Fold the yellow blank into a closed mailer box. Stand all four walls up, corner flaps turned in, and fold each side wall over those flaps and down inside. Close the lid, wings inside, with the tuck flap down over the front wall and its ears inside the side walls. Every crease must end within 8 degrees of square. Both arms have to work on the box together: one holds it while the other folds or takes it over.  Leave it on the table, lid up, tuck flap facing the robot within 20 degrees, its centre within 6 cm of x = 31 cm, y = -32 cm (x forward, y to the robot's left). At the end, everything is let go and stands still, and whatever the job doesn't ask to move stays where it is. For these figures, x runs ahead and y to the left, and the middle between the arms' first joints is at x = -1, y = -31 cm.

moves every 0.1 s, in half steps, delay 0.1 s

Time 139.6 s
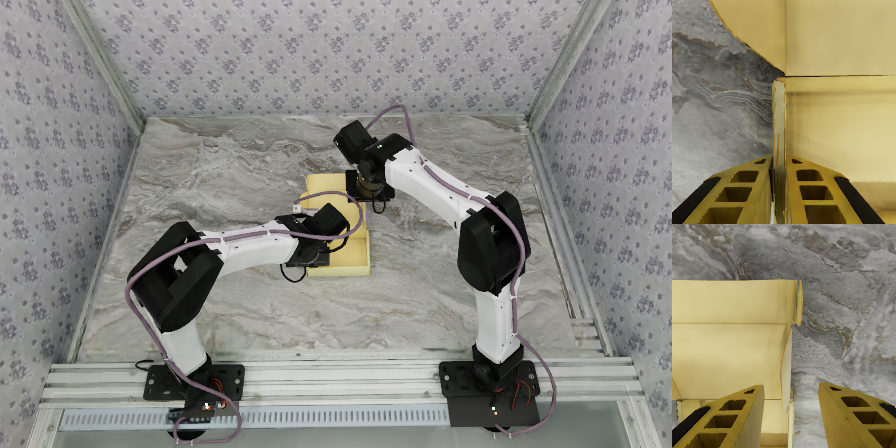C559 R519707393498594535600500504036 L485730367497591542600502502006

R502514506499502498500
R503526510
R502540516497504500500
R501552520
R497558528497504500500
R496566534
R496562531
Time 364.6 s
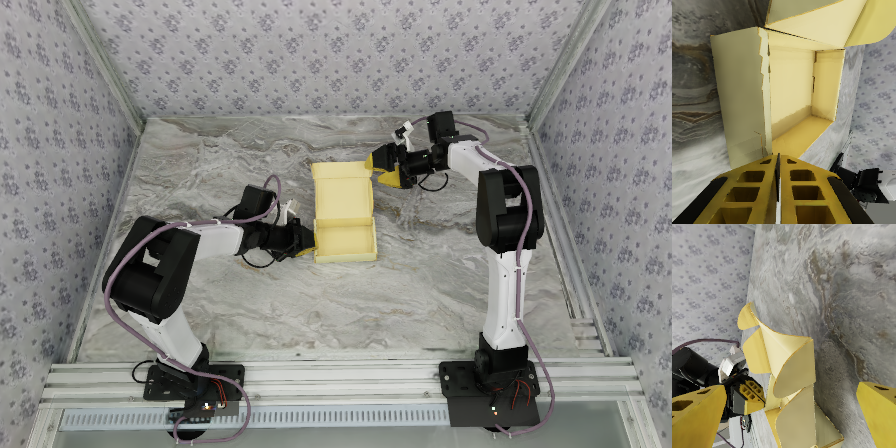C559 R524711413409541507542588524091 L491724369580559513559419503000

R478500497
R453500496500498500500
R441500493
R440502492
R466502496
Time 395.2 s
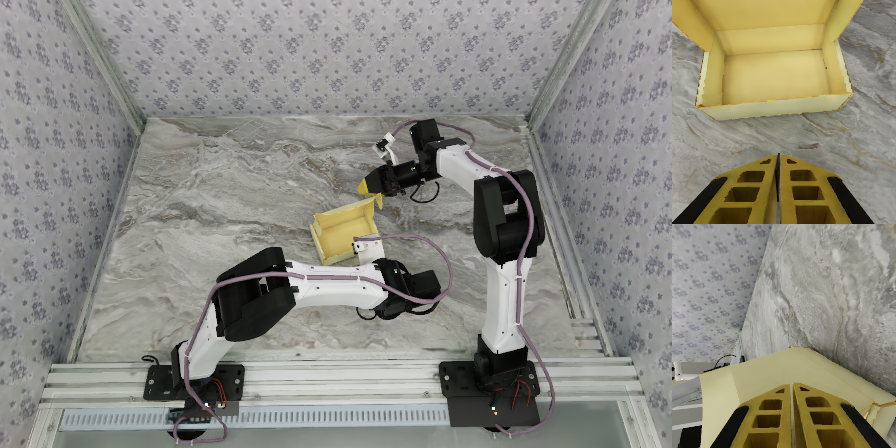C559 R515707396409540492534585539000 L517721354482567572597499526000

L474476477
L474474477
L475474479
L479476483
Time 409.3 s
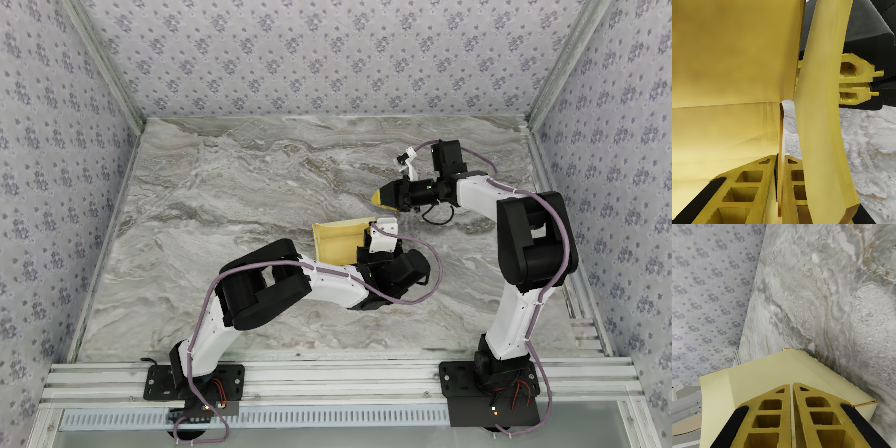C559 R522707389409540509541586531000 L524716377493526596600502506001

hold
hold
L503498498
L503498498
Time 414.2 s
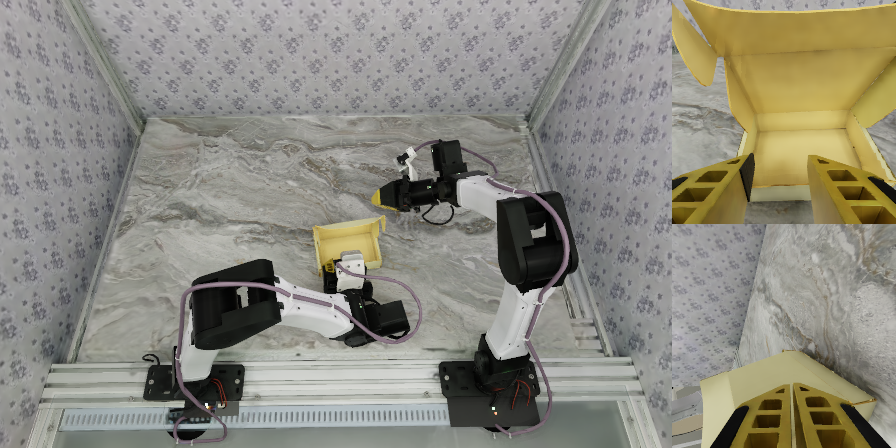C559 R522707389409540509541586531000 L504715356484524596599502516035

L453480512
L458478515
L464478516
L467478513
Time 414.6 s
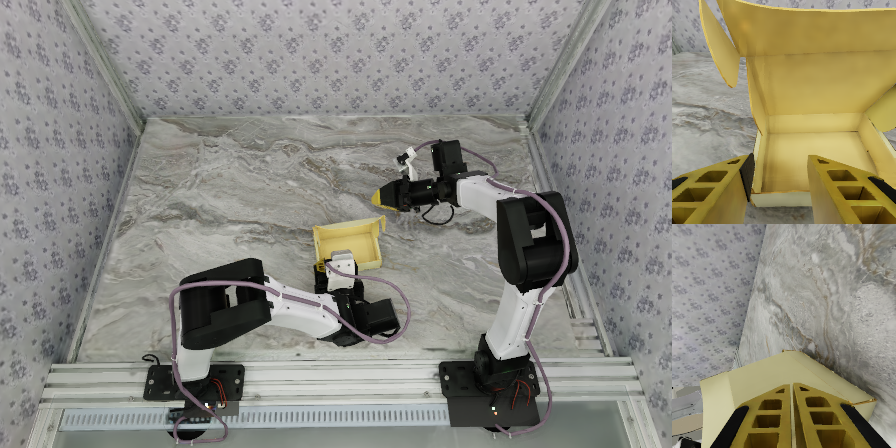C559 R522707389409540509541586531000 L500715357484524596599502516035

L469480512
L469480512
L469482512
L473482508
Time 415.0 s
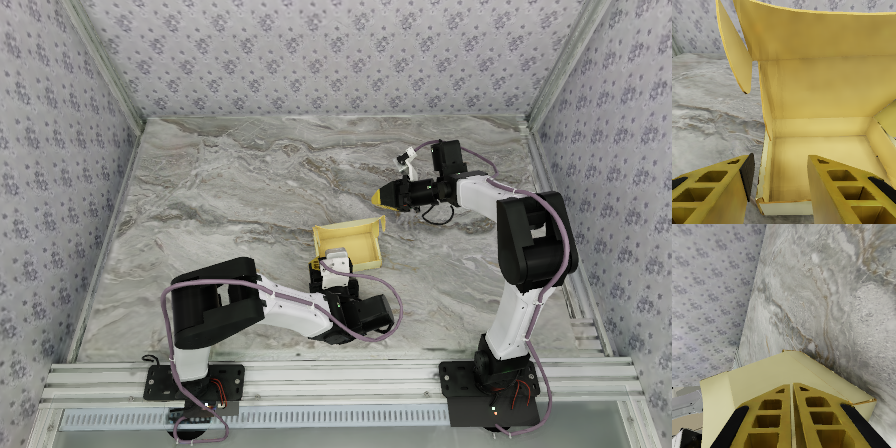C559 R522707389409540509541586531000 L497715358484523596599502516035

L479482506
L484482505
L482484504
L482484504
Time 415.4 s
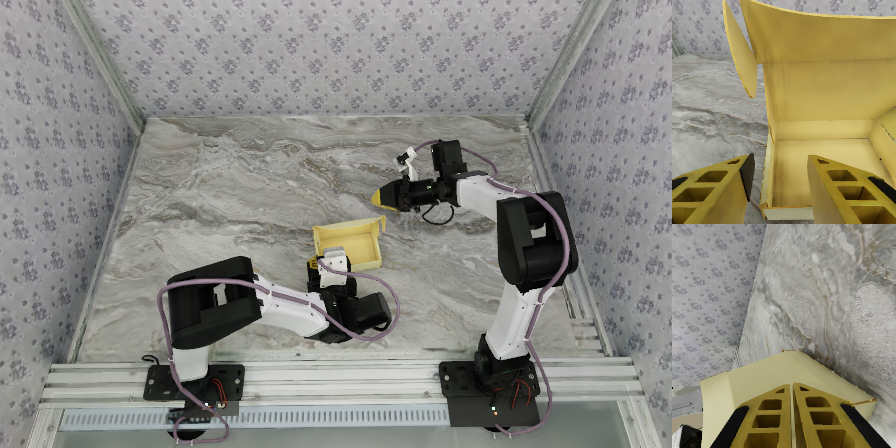C559 R522707389409540509541586531000 L496714358484523596599501516035

L481484505
L485486504
L490494503
L496502498
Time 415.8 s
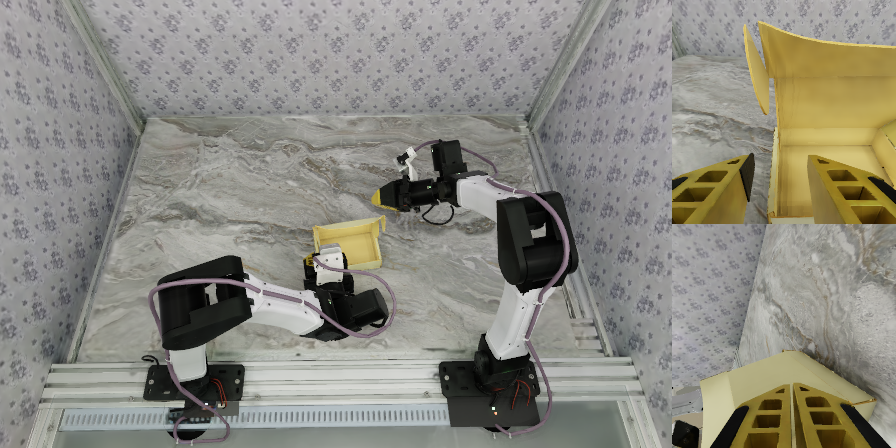C559 R522707389409540509541586531000 L494712359483523596598499517035

L498506497
L499504498
hold
L500504500
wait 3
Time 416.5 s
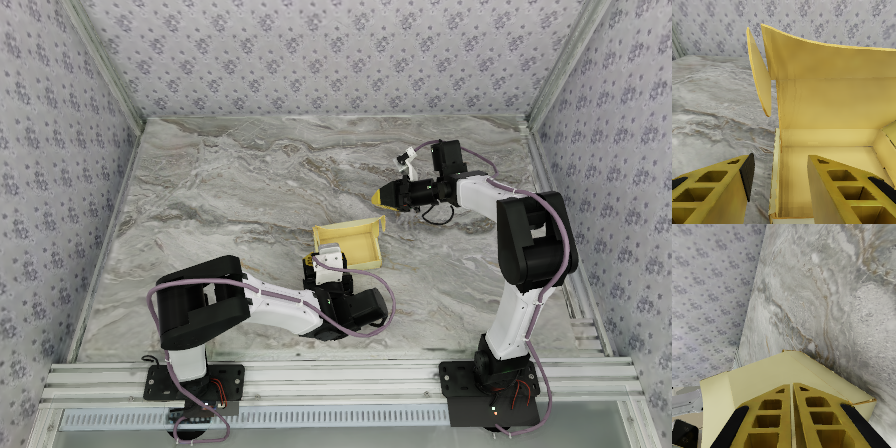C559 R522707389409540509541586531000 L494712359483523596599500517035

hold
hold
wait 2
L510498471492500499500
L522494444480500498500
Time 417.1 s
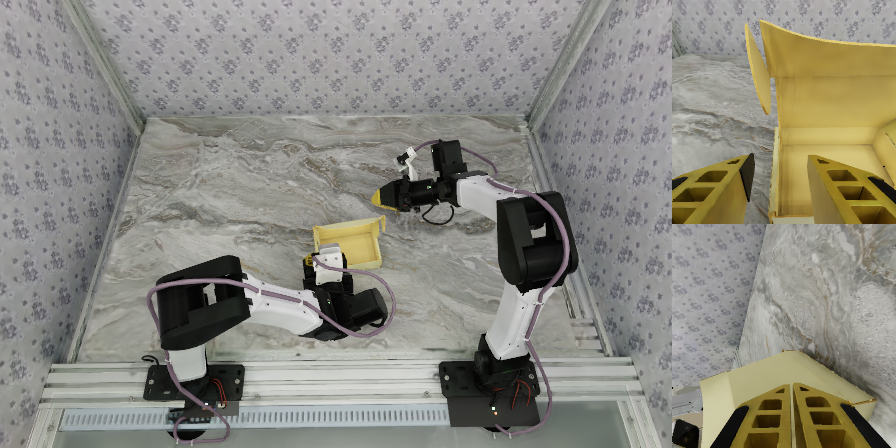C559 R522707389409540509541586531000 L493713359483524596598501517035

R494500489500492500500 L542496428467498493486
R487498477500486500500 L556508420455498492487
R480498468501480502500 L551536426448496498481
R475496459501476502500 L549552433443496505488
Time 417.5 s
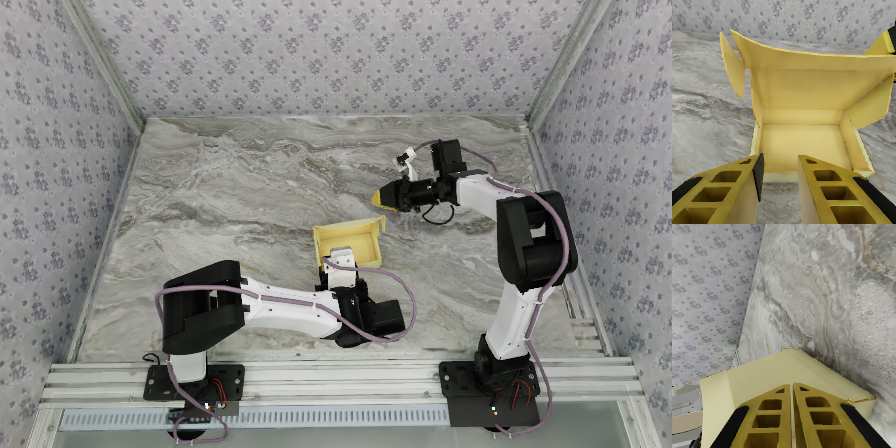C559 R523707389409541508541585531000 L503709350488538591599495516020

R477496465501478502500 L530546451457496506494
R481498454501482502500 L539546456458498505489
R489500450501488504500 L545546460460498504489
R491500451501490504500 L551542465464500503500
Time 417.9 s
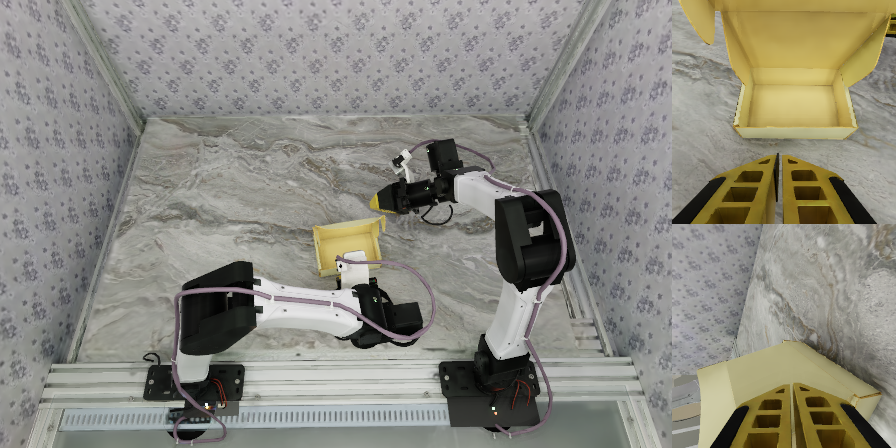C559 R521708386410543503541585534000 L510713344487558580598497518001

R494502441502494499500 L533534474474500503500
R494490444509494495500 L512526480485500507500
R493484447514496492500 L504520486492500506500
R493484465515498493500 L507516489495500507500
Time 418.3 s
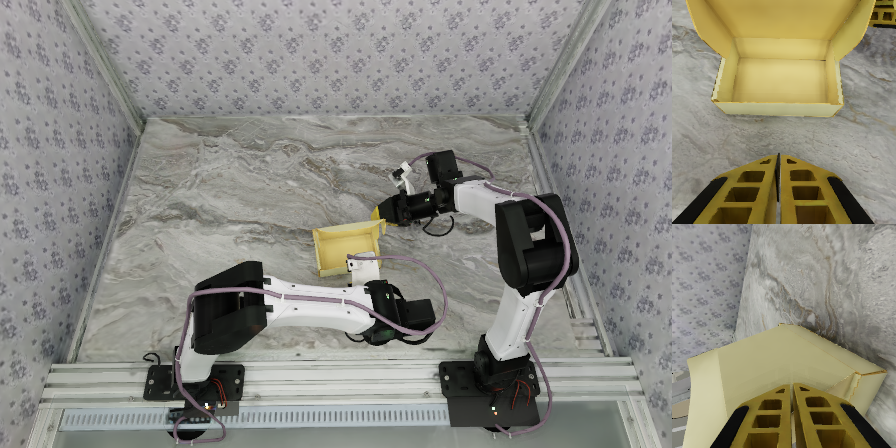C559 R522712379411545500543585530000 L514716342488567573598498518000

R495492471512498493500 L507516492497500505500
R496500475511500494500 L507514492
R494502474511500494500 L505512493
R494500474511500494500 L505508493
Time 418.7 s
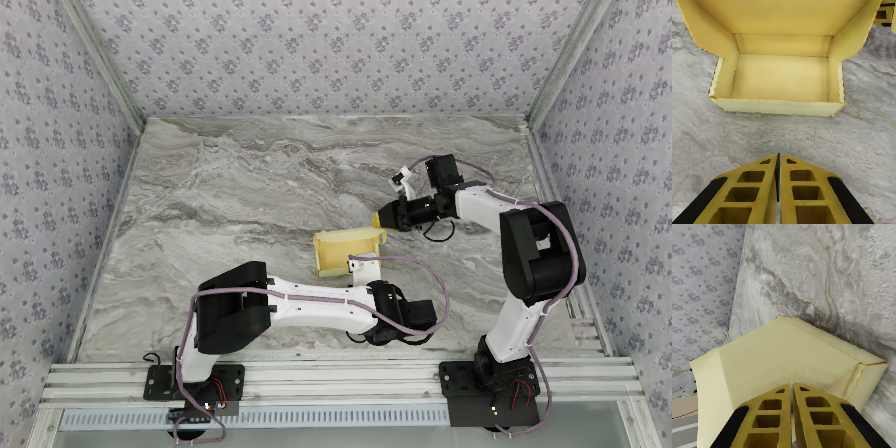C559 R522713376413549501547582531000 L514717341486568572598500518000

R494496477512500493500 L503502495
R495494478513500494500 L503500498
R495492481512498496500
R493490485512498498500
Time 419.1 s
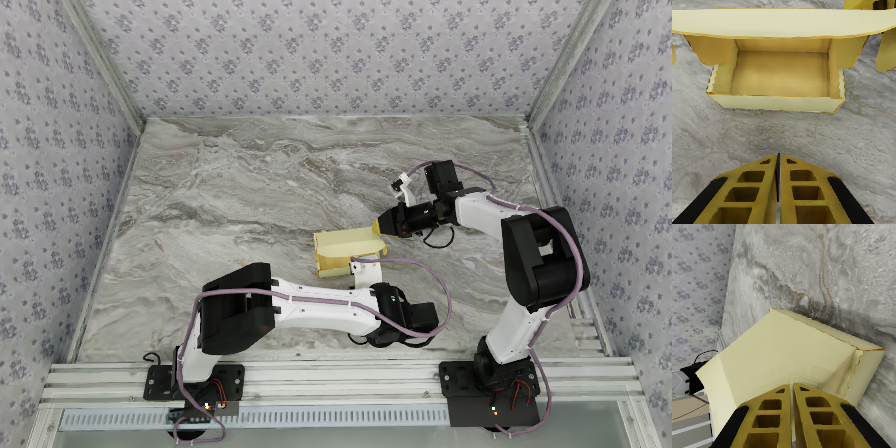C559 R523714373415552503550580532000 L515718341486568572598501518000

R493488491510498500500
R491486489508498501500
R491486489510498503500
R491484489510496503500
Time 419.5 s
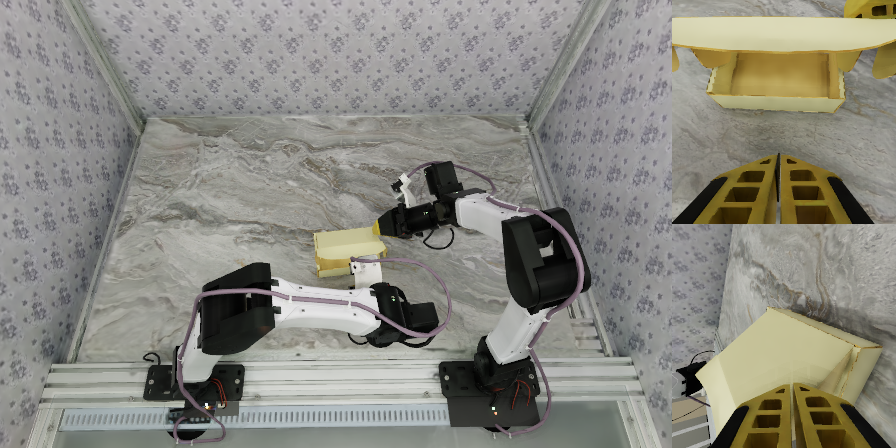C559 R523715373415553503551580532000 L515718341486568572598501518000

R494486492508496501500
R496490498506498501500
hold
hold
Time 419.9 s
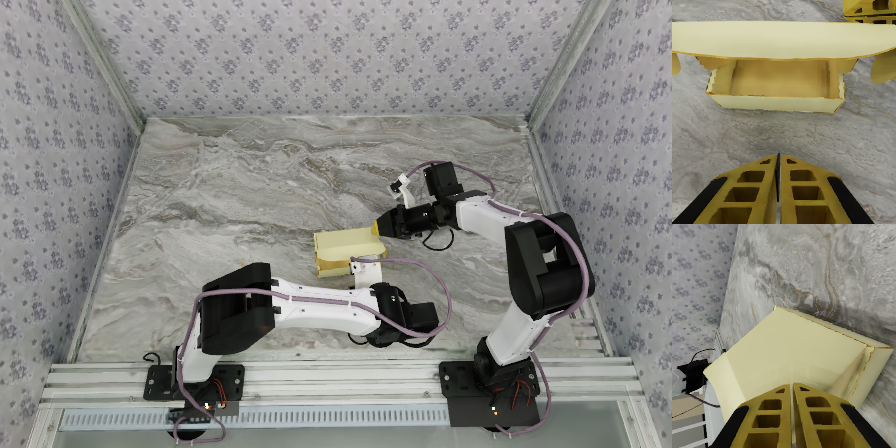C559 R522713372415553504550579535000 L515718341486568572598501518000

hold
hold
R497516480502506493500
R493528465503512488500
R491528466503514488500
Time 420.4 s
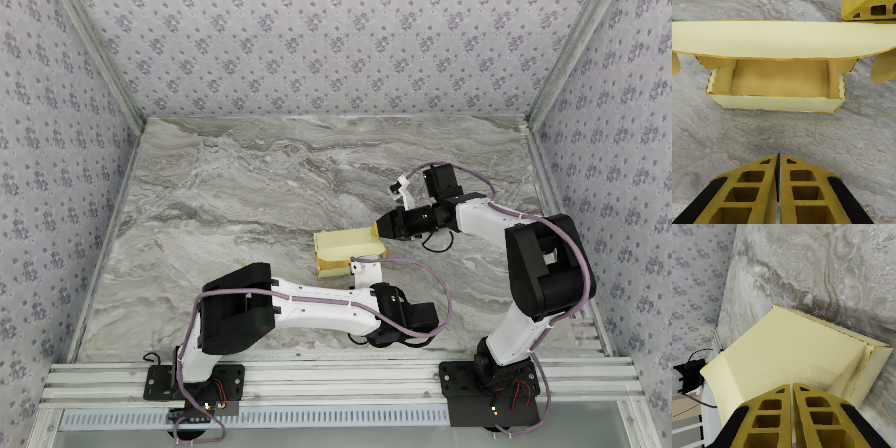C559 R522714370416554505552578535000 L515718341486568572598501518000

R491528489503516485500
R494528512506516485500
R498526514504514486500
R499526511503512488500
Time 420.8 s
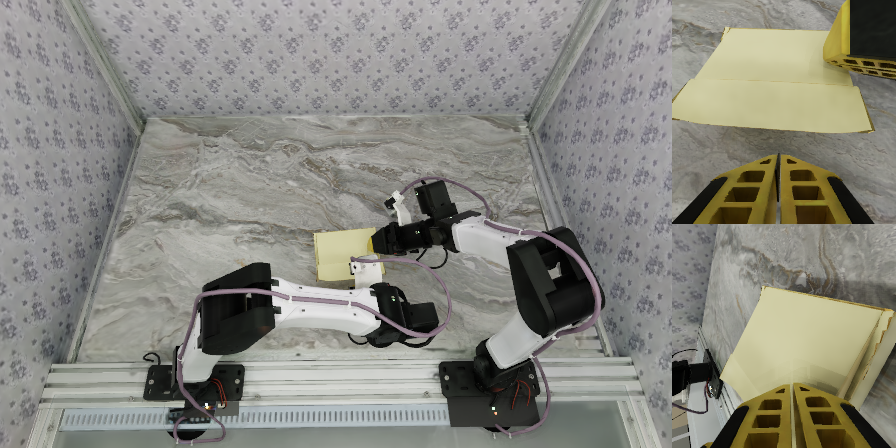C559 R520719365420560509559573534000 L515718341486568572598501518000

R499524511501510489500
R499522511501508489500
R499524511500508490500
R499526511500508490500
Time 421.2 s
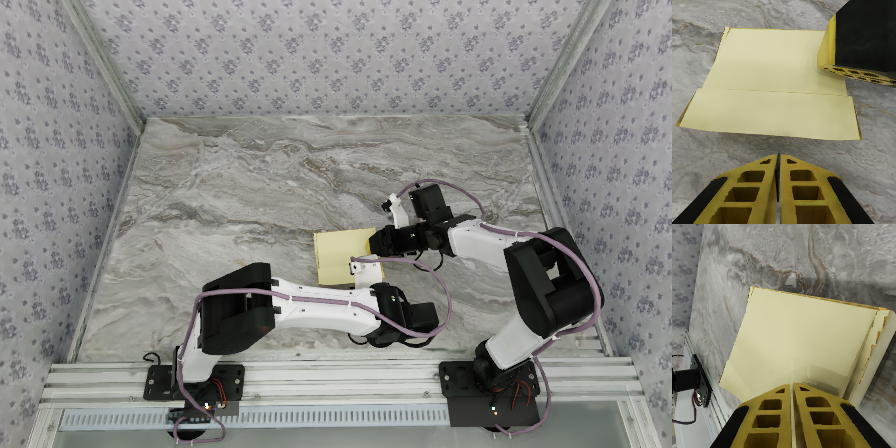C559 R519721365424564512564569534000 L515718341486568572598501518000

R499526508498508491500
R501530507497506492500
R502534506496504495500
R504532505495504497500
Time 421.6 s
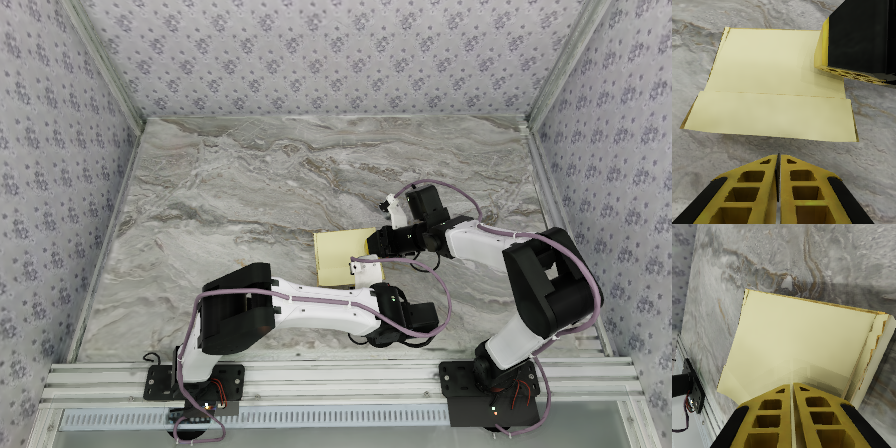C559 R518722366426565515566567534000 L515718341486568572598501518000

R504530505495504497500
R504526505495504497500
R504522505495504497500
R502524503493504495500
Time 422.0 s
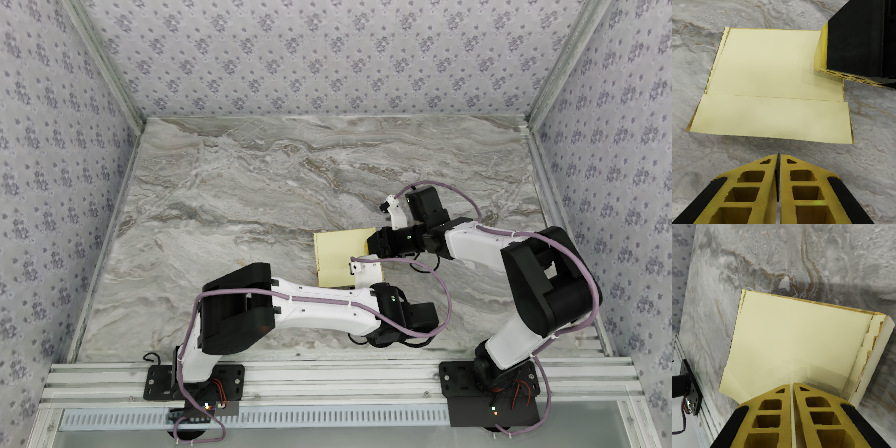C559 R519723366426565516566567535000 L515718341486568572598501518000

R502524503492504496500
R502520503495502497500
R503514500
R504514499
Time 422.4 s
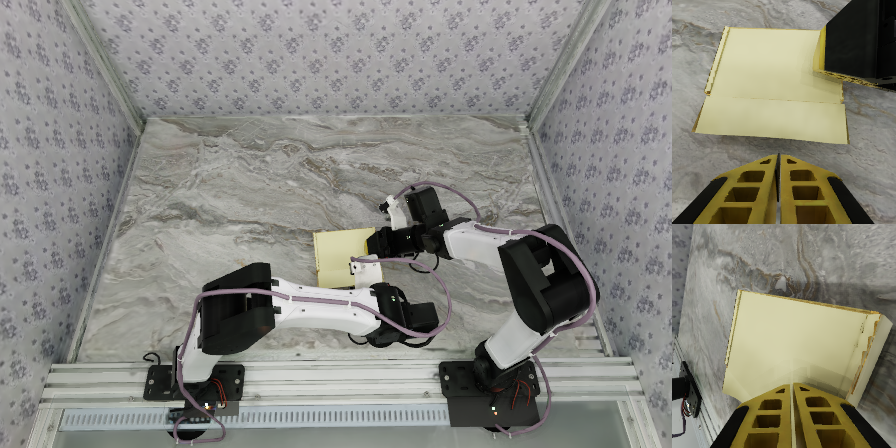C559 R518724366426566516566567533000 L515718341486568572598501518000

R504514499
R504514499495502497500
R504514499495502497500 L490506516500504500500
R504514499495500497500 L479512535497508500500
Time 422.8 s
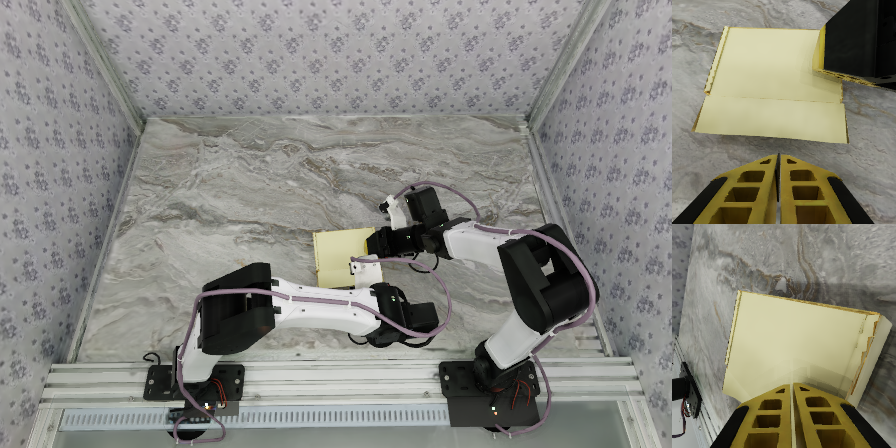C559 R518724367426565516566567533000 L515718341487568572598501518000

R506514498495500497500 L475526543494512499500
R506514498496500495500 L475522546493514498500
R506514498496500495500 L492506535495514491500
R506514498496500495500 L505502516498512488500
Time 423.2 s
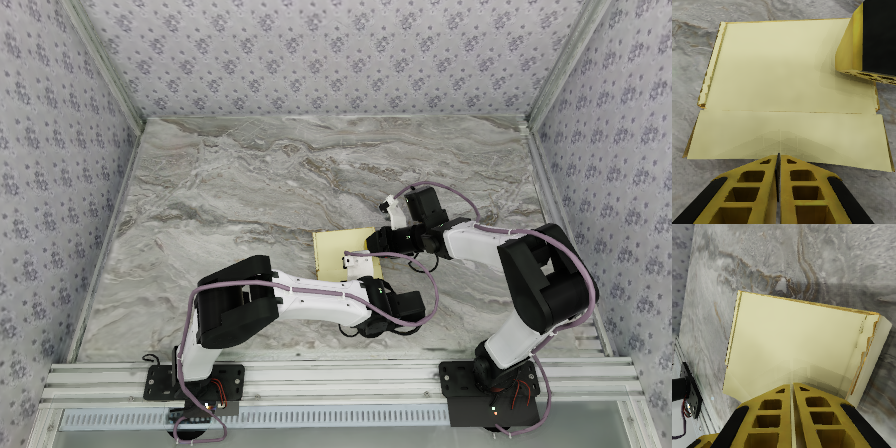C559 R518724367426565516566567533000 L510724347485570570599506515000

R506514498496500495500 L509504505498510488500
R506514498496500495500 L506504501498506491500
R506514498496500495500 L501506502498504491500
R506514498496500495500 L498508501498504494500
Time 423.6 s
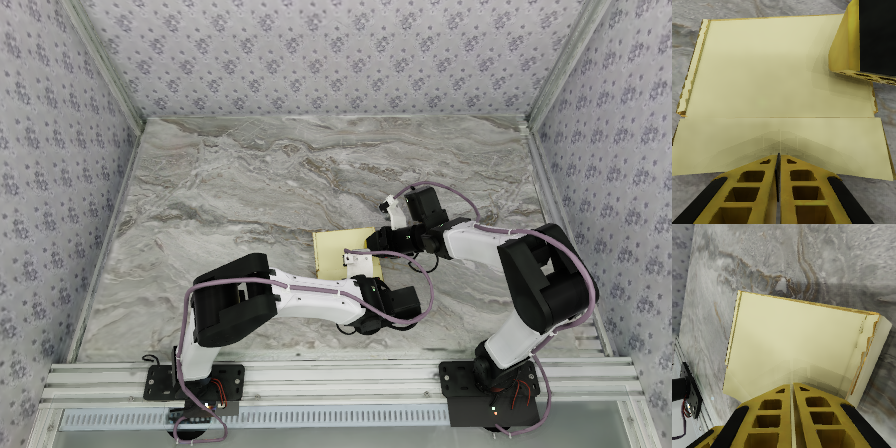C559 R518724367426565516566567533000 L511726348490570571599503511000

R506514498496500495500 L494508502
R506514498496500495500 L494510505
R506514498496500495500 L493512508
R506514498496500495500 L491514507
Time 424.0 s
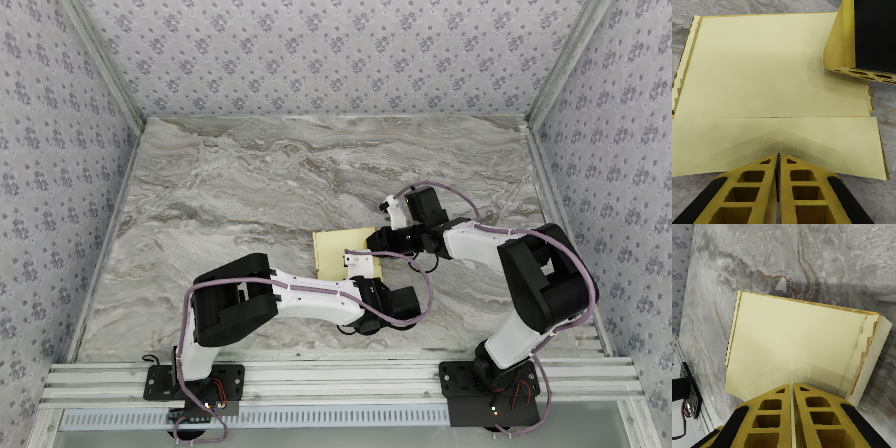C559 R518724367426565516566567533000 L512727349492570571599501510000

R506514498495500497500 L490514503
R506514498496500495500 L488512502
R505514496496500495500 L490510500
R506514498496500495500 L489510499
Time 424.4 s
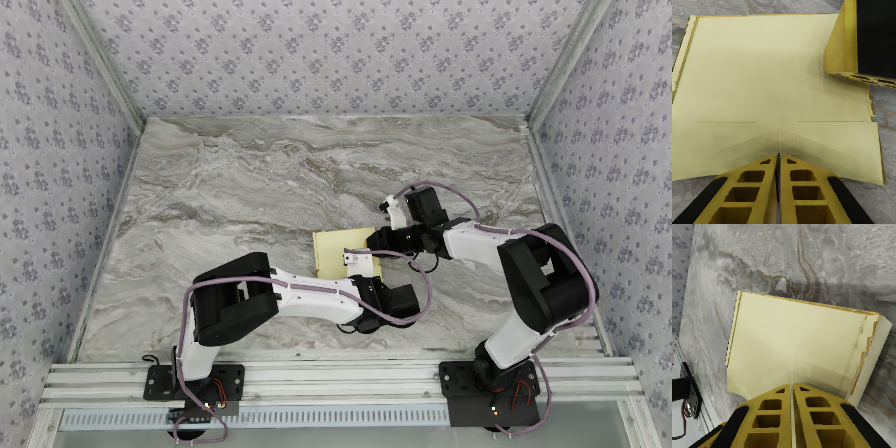C559 R518724367426565516566567533000 L512728349492570571599500510000

R506514498496500495500 L489510499
R506514498496500495500 L489510499
R506514498496500495500 L490506500
R506514498496500495500
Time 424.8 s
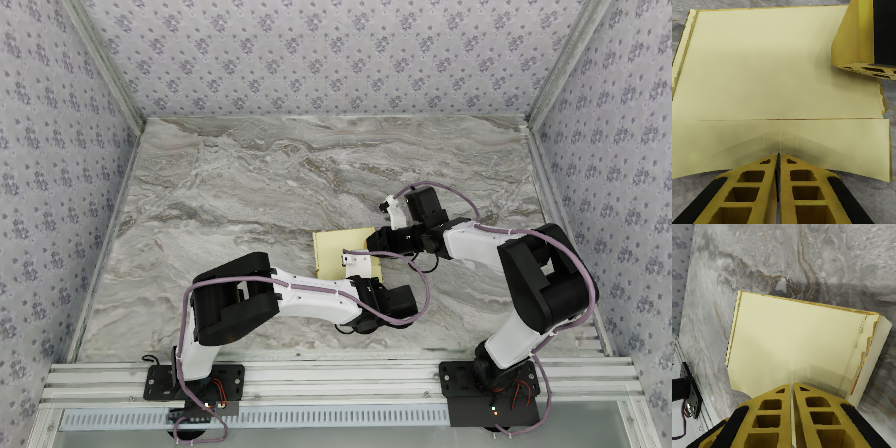C559 R518724367426565516566567533000 L511729349492570571599502510000

R506514498496500495500 L500494500
R506514498496500495500 L503492500
R506514498496500495500 L503492500
R506514498496500495500 L503492500
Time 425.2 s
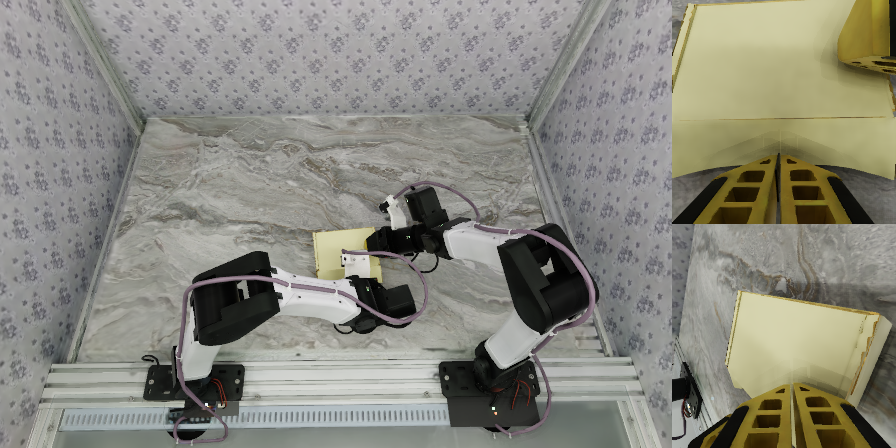C559 R518724367426565516566567533000 L511730349492571570600502510000

R506514498496500495500 L500492500
R506514498496500495500 L500492500
R506514498496500495500 L500492500
R506514498496500495500 L503494500
R506514498496500495500
R506514498496500495500
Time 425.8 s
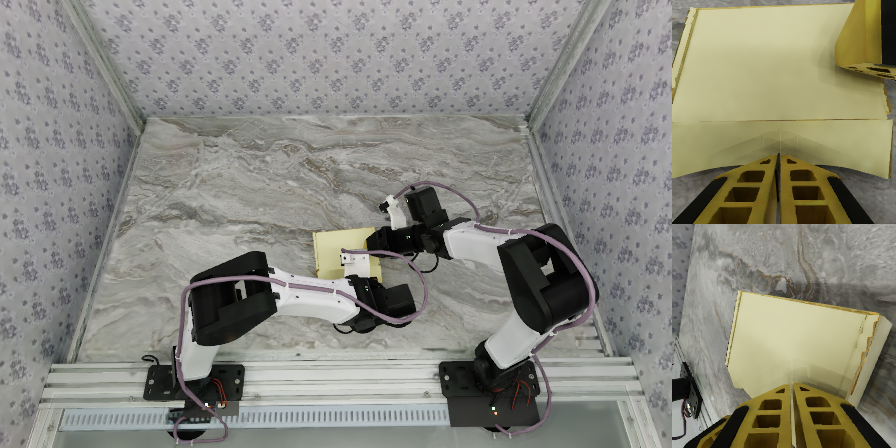C559 R518724367426565516566567533000 L511729349492571570600501510000

R506514498496500495500
R506514498496500495500 L500504503
R506514498496500495500 L499508508
R506514498496500495500 L499510511
R506514498496500495500 L498512514
R506514498495500497500 L496514514
